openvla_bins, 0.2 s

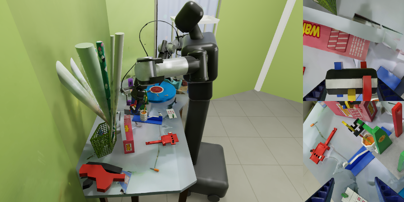R 38 -123 1319, -30 93 -19, -60 -3 80, 60. L -118 50 1195, -34 89 30, -44 -43 79, 66. Camera 886, 0 -82 -57

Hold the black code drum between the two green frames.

128 128 128 128 128 128 149 133 134 127 128 126 125 62
